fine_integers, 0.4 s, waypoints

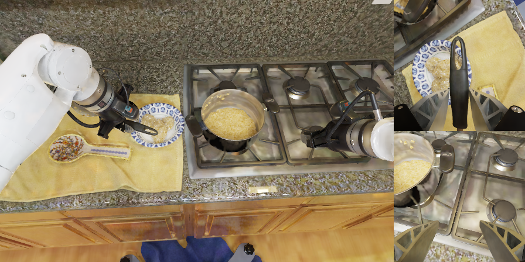R 503 -371 193, 58 12 -81, 20 -98 -1, 51. L 592 118 167, 17 -28 -94, -84 47 -29, 25. Camera 171 -8 770, 54 -7 -84, -10 -99 2
50329,-37050,19339,-29072,-2921,-9530,5102,59160,11754,16746,-15318,26808,-5246,2540

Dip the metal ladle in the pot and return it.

50330,-37044,19345,-29056,-2932,-9559,5138,58385,19827,11632,-19741,25711,-5234,0
